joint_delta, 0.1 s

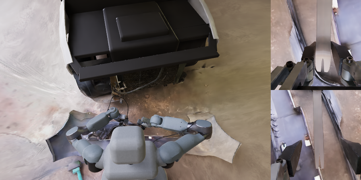R joints 5 30 -72 122 55 -39 -8, 325 -59 298, 14 47 -87, 96 -27 1, 61. L joints 17 -46 41 -101 10 34 71, 365 80 232, -8 -27 -96, -96 27 0, 23. Camera -91 -42 1652, 53 0 -85, -4 -100 -2

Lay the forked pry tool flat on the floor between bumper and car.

R495509497494502502510499 L500500500500500500500477
